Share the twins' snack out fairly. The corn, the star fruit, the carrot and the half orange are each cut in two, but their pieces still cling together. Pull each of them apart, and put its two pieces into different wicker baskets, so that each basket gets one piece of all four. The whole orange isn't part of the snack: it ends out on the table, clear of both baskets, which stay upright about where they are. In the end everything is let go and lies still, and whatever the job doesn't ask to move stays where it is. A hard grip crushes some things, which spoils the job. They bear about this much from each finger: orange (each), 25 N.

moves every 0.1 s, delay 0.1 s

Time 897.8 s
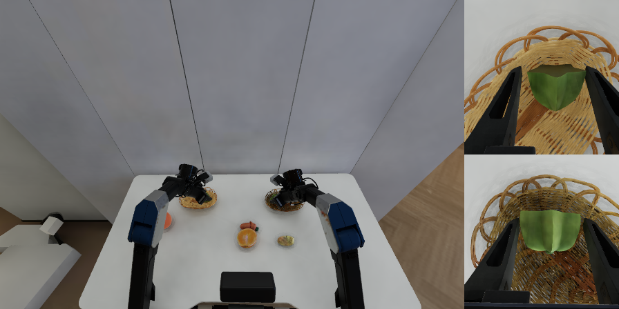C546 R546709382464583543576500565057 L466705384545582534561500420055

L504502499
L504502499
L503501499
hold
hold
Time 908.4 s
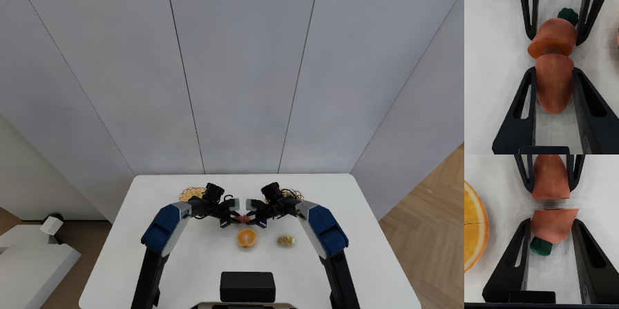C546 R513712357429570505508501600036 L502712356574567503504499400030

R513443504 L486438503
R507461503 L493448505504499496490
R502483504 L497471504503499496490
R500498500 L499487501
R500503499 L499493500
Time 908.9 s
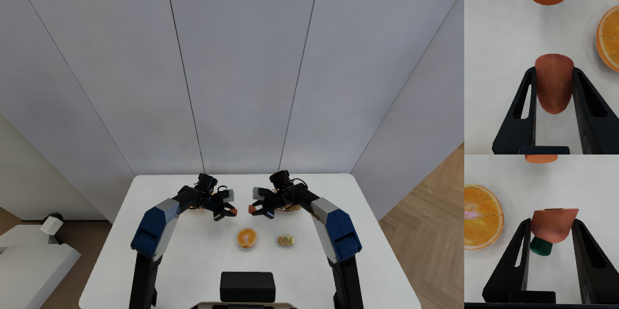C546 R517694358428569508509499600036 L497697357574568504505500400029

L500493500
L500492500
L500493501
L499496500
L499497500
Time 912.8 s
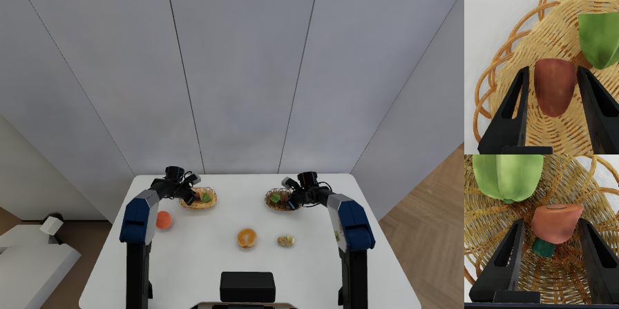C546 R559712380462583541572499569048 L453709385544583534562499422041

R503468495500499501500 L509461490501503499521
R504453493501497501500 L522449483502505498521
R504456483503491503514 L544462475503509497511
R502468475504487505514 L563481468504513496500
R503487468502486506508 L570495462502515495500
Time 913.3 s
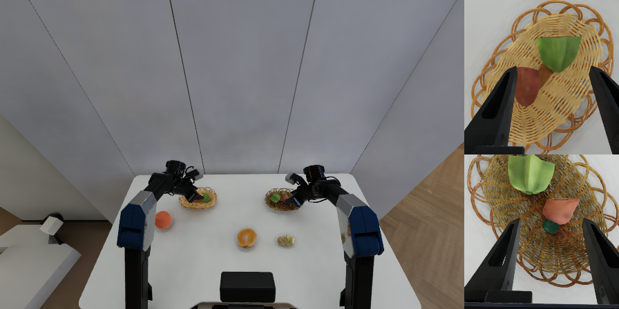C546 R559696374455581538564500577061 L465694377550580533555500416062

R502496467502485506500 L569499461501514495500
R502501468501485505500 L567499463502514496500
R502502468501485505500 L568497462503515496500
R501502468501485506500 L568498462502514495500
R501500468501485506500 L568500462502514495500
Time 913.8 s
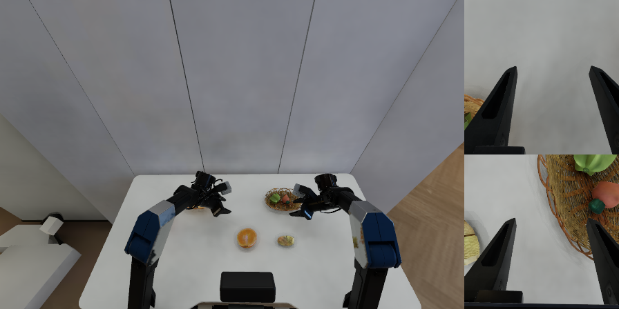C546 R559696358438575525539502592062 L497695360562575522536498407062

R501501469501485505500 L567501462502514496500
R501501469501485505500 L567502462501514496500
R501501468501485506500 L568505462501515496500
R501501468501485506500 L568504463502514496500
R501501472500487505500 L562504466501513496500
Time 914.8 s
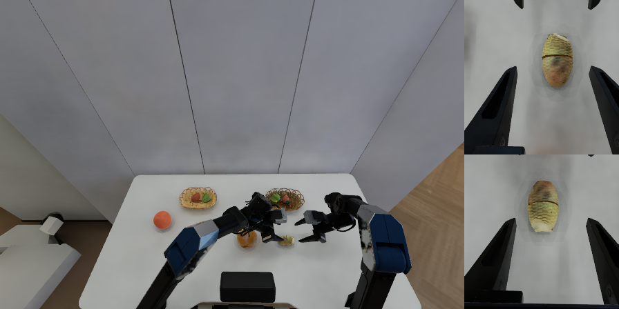C546 R560697335424565500499499600062 L544696335575567502503500400062

L502500496
L502500496
L502500496
L502500496
L502500497
hold
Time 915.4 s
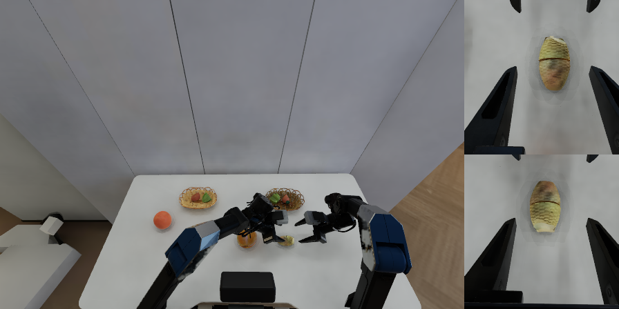C546 R560697334424565499499499600062 L545696334574567502502500400062

hold
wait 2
R498506500 L501506500
R495511499 L502512499
R490523498 L505524498
R486532497 L506536497
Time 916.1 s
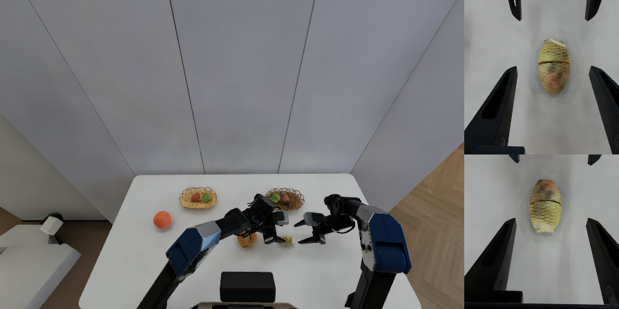C546 R559700334424565500499498600062 L546697334575566502502501400062

R486533496 L506539497
R487531495 L505537497
R491521497 L503526498
R493514497 L502517499
R496506499499499501467 L501508500500500500465
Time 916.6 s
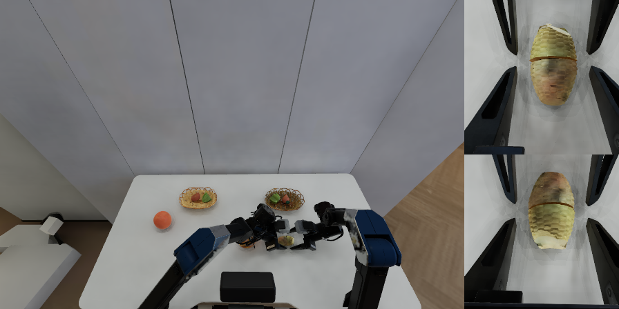C546 R554713333424565500499498600062 L549712333575566501502500400062

R498503499499499500467 L500503500500500500465
R499501500500500500480 L499501500500500500478
R499501500500500500492 L500501500500500500491
R499501501500500500492 L499501500500500500492
R499500500500500500492 L499501500500500500492
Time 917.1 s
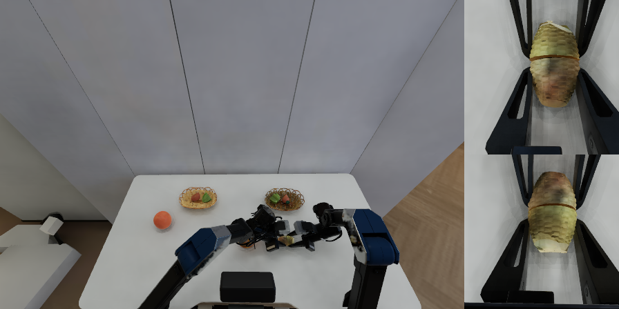C546 R553714333423564499498499600038 L549713333575566501502500400035

R500500500
hold
hold
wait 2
R501500500500500500463 L498500501500500500466
R503500501 L497500501
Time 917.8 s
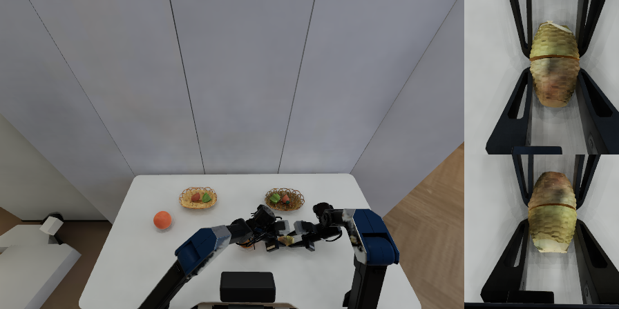C546 R553714333423564499498499600038 L549713333575566501502500400035

R506500500 L494500500
R508501500 L492500500
R511488501 L489487499
R515475503 L485476501
R516457504 L485455503
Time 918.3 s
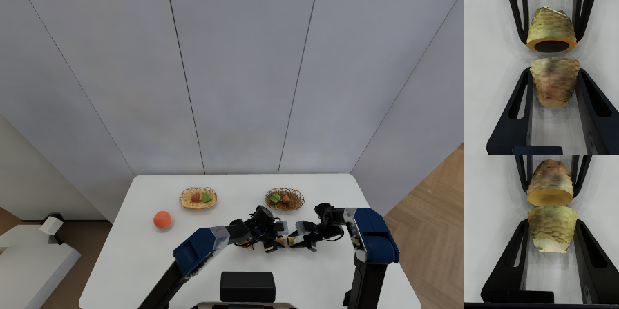C546 R556710332423563497498502600038 L545711331573568499501498400035

R515446503 L487439504
R510464504 L494451505502499497490
R505486503 L499473505502499497490
R502499500 L500493503
R502501499 L499499502
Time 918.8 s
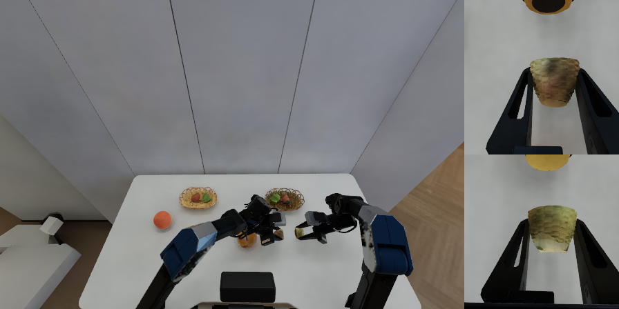C546 R559696333423564500498498600038 L542696332575567501501500400035

R502501499 L499499502
R502501499 L499499502
L500498502
L500498501
hold
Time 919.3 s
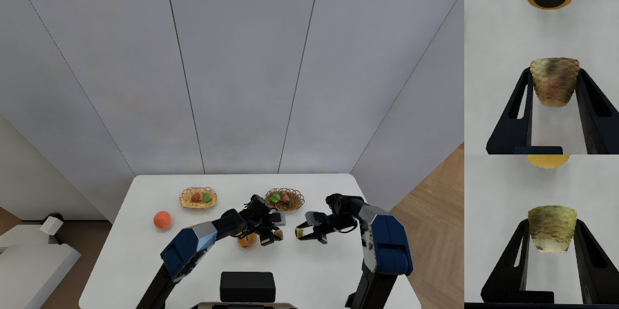C546 R560696333423564500498499600038 L542696332574567501502500400035

hold
R499500504500503499490 L492499505500497500490
R498500507499507498490 L484499509500494501490
R497499514499514498490 L467498517498488503490
R495497519499519497490 L455494522498483504490
R494496521500520496490 L448492526498481504490
R493496521500520496490 L448491525498481503490
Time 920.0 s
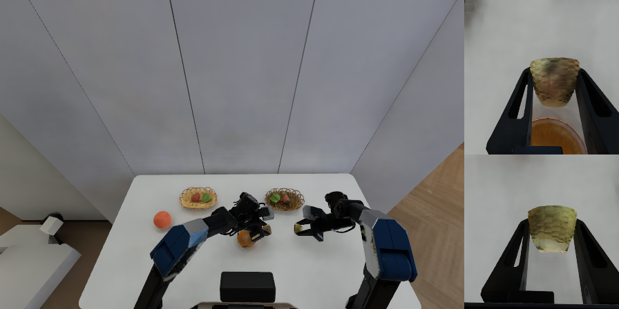C546 R559697341428568516527506596037 L526697341568572513523496403034

R493497520500520497490 L448492526498481503490
R493496520500520497490 L447493525498481504490
R493496520499520496490 L447494525498481504490
R492496521499520496490 L447495525498481504490
R492496521500520497490 L447495525498481505490
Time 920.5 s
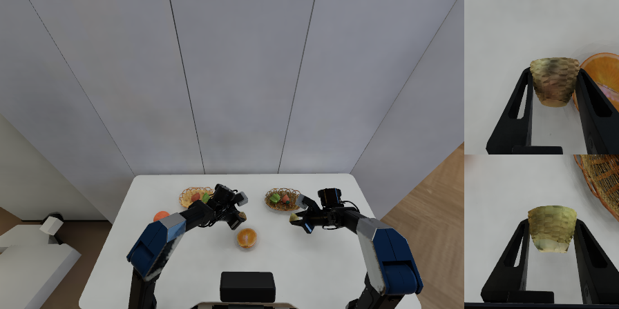C546 R558697351445574538563507578037 L501696354556577531554495416034

R492496520500520497490 L447495525497480505490
R492496520499520497490 L447495525497480504490
R491496521498520497490 L448496526498481504490
R491495523499520497490 L448495526498481504490
R491498522498520497490 L448496525498481504490
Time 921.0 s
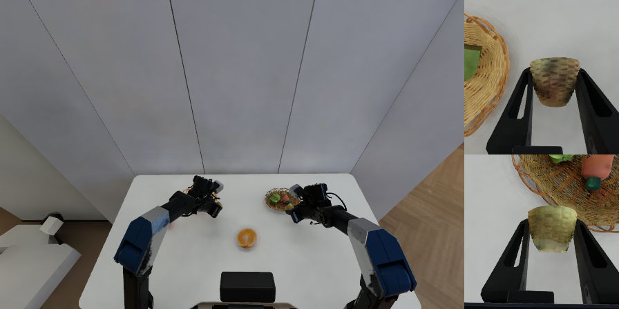C546 R556695361466578552586504550037 L478695365538583540577496436034

R491502521498520497490 L453504523498483504490
R490505522498520497490 L458513521497484504490
R490516519498518497490 L473524513497490503490
R491524517498515498490 L485529508498495502490
R493527509498508499490 L494529502
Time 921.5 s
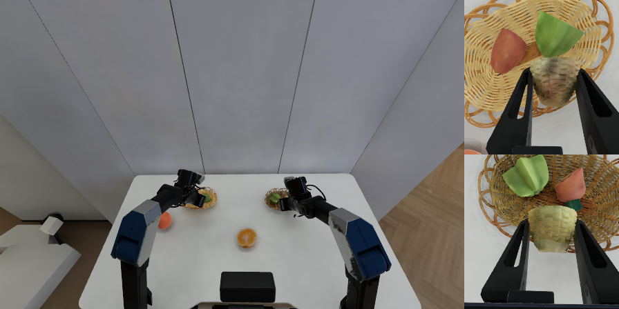C546 R554699371491582557599501515038 L459698375523586546590500457034

R495525505 L497527500
R497517502 L499518499
R498509501 L499512499
R498503501501501500514 L499506500500499500514
R498500501501501501513 L499503500500499500513
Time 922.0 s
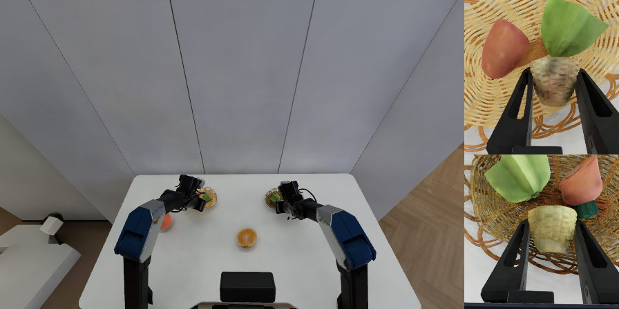C546 R554709372495583555600499510038 L458707375522586546591500458035

R497498501501500501511 L500501500500500500510
R498498500
R498498500
R498499501
R498499501
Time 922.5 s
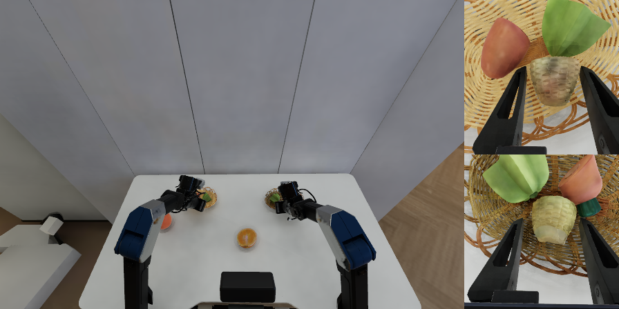C546 R554709373495583555600500510049 L458707375522586546591500458046

R498499500
hold
hold
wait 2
R500490499 L499493499
R500479497 L499485498
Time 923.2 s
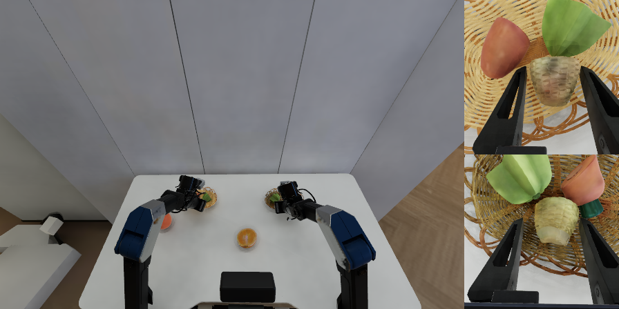C546 R553709372495583555600500510049 L458708375522586546591500458046

R495464491502493501500 L503469492501503499500
R489456485503486503500 L508455489503506498500
R485466481504482504540 L517459484505511496540
R483480481504480503540 L524471481505515495540
R483494479502479503533 L528485478504517496537
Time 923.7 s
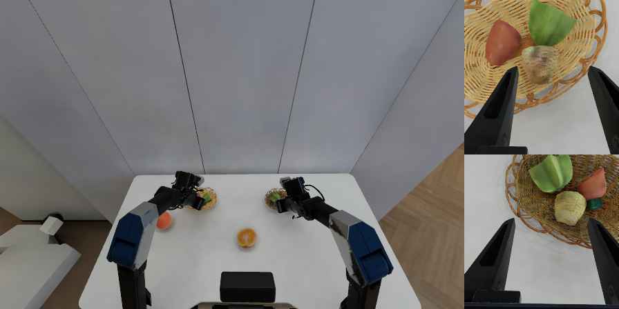C546 R548693365478580556594503533083 L462694369530584544585498447079

R483499480502479503514 L528493477503517496518
R484499481503479503505 L528496477503517496507
R483499481503479503500 L527496477504516496500
R483497482503479503500 L528495477504516495500
R483498482503479503500 L528496477503517495500
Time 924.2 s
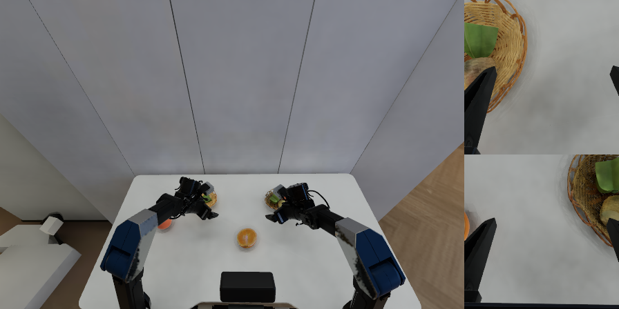C546 R538693356454576546575505566096 L474694359547580537566495425097

R483499482503479503500 L528496477504517496500
R483499481503479503500 L527497477504517496500
R483499481502479503500 L528496476503517496500
R483499481502479503500 L527496477503517496500
R484499481502479503500 L528497477503517496500
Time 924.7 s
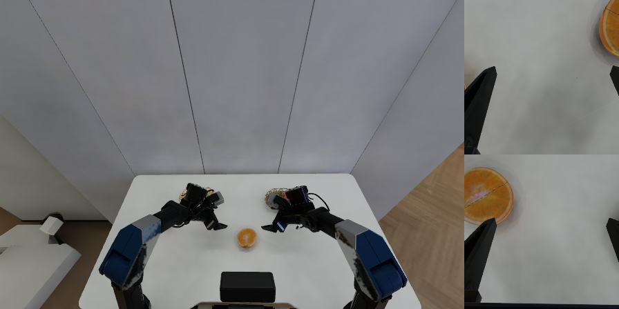C546 R530692347435570529544504590096 L487693348562574525541496409097

R483499482502479504500 L527497477503517496500
R483500482502479503500 L528498477503517496500
R483501482502479503500 L527499477503517495500
R484500483502481503500 L525499479503515496500
R486500485501483502500 L522501481502513497500
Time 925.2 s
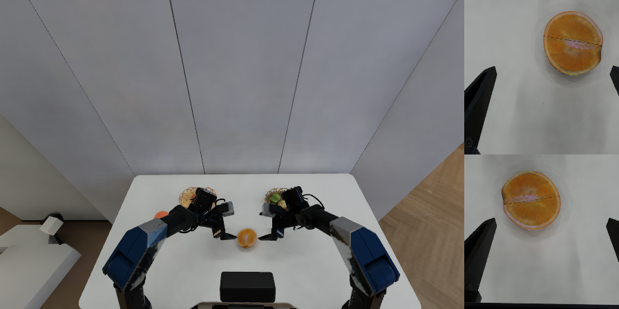C546 R521691338424565506508500600096 L499692338572568510515499401097

R490500489501488501500 L517500486501510498500
R493500494500493501500 L511500491501507499500
R497500497500496501500 L506500495500504500500
L504499497
L503499498
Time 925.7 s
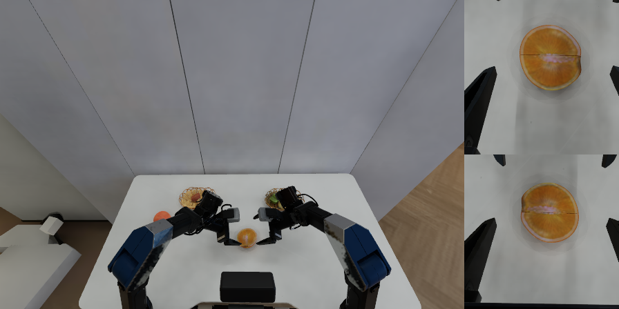C546 R518691335423564498496499600096 L503693335574567504506500400097

L503499498
L502499497
L502499497
L502499498
hold
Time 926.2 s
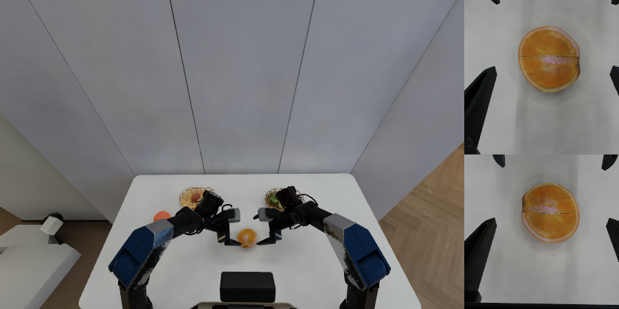C546 R518691335423564497496499600096 L503693334574567503505500400097

hold
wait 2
R498506500 L501505500
R496512500 L503511500
R491525499500501499500 L506524501
R488535499 L507537500499501500500
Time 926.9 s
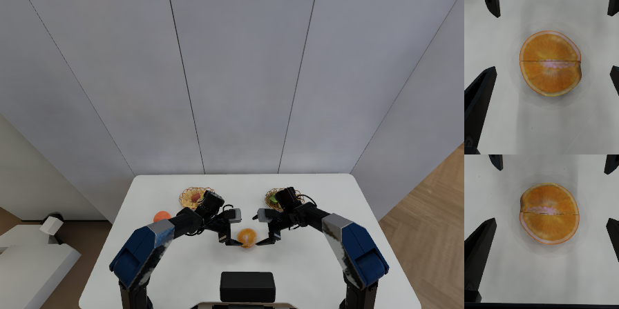C546 R517695335423563498496498600096 L505695335575566504504502400097

R488537497499501499500 L507540499
R490534498 L506538499
R493524498 L504526499499501501500
R496516499 L502519499
R498507499 L501510500
